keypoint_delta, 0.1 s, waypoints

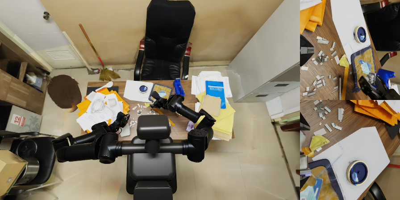R 29 1274 454, -47 80 37, 64 2 77, 71. L -189 1247 318, 44 62 65, 83 0 -56, 0. Camera 1388, 0 94 35, 100 0 0

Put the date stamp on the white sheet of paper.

R465499520523498537473497473 L501500501500500500500500500
